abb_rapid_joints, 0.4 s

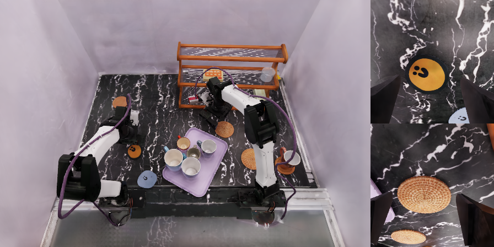R joints 24 124 99 -59 -5 -26, 380 -144 41, 8 12 -99, 77 -64 -2, 89. L joints -6 76 44 -35 1 0, 256 275 54, 38 -6 -92, -13 -99 2, 89. Camera -185 0 942, 52 3 -85, 0 -100 -3
T_ROB_R: MoveAbsJ [24.0,123.7,99.4,-58.5,-4.6,-26.5], vmax, fine, tool0;
T_ROB_R: g_MoveTo 88.8;
T_ROB_L: MoveAbsJ [-6.4,76.1,44.3,-35.5,1.5,0.2], vmax, fine, tool0;
T_ROB_L: g_MoveTo 89.5;

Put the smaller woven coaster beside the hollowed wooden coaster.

T_ROB_R: g_MoveTo 89.8;
T_ROB_L: MoveAbsJ [-5.5,76.2,42.3,-35.1,1.0,0.1], vmax, fine, tool0;
T_ROB_L: g_MoveTo 89.8;
